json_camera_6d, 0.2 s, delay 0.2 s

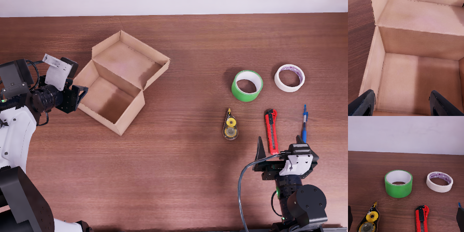R 261 63 750, -3 -86 50, 100 -4 -1, 94. L -267 -81 835, 38 -33 86, 88 42 -23, 50. Camera 897, 0 -36 -93
{"right": {"position": [0.261, 0.063, 0.750], "rotation": [-0.029, -0.502, -0.865, 0.999, -0.037, -0.012], "gripper": 0.094}, "left": {"position": [-0.267, -0.081, 0.835], "rotation": [0.286, -0.848, -0.447, 0.879, 0.418, -0.231], "gripper": 0.050}}

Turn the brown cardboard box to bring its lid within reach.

{"right": {"position": [0.261, 0.063, 0.750], "rotation": [-0.029, -0.502, -0.865, 0.999, -0.037, -0.012], "gripper": 0.094}, "left": {"position": [-0.286, -0.114, 0.844], "rotation": [0.390, -0.821, -0.417, 0.845, 0.499, -0.192], "gripper": 0.050}}
